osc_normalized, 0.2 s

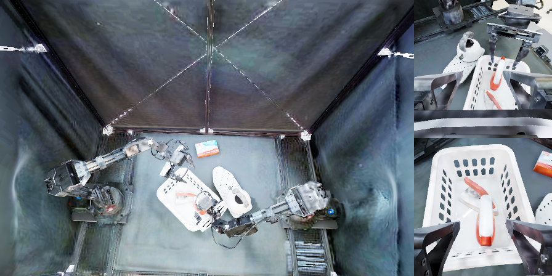R -30 14 155, 51 49 -70, 68 -73 -1, 62. L 80 73 285, -38 -69 -61, -88 48 0, 62. Camera -235 6 1261, 45 -1 -89, 3 -100 2

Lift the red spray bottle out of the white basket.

[0.037, 0.034, -0.051, 0.000, 0.000, 0.000, -1.00, -0.004, 0.001, -0.001, 0.000, 0.000, 0.000, -1.00]
